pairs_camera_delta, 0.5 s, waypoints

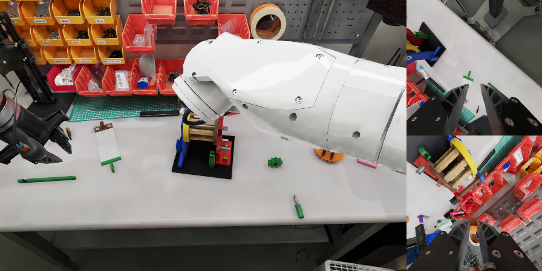R 42 -138 600, 6 -20 98, -70 -70 -10, 11. L -333 44 572, 17 49 86, -74 63 -22, 22. Camera 672, 0 -67 -74

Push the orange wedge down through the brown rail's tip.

R: position x=-12 y=-6 z=+7 rotation rx=+0.9 ry=-2.1 rz=+11.8 grip=-11 | L: position x=+0 y=+0 z=+0 rotation rx=+0.0 ry=+0.1 rz=+0.0 grip=+1
